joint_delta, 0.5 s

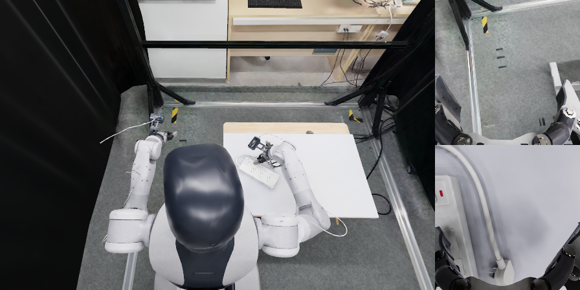R joints -72 -43 69 -94 -49 -35 64, 483 -279 36, 41 31 -86, 78 -60 16, 126. L joints 79 -76 -85 -104 73 0 -61, 557 250 161, 80 -11 -60, -14 -99 -1, 126. Camera -107 -48 1214, 48 1 -88, 1 -100 -1

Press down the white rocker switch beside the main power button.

R509509505482526506530500
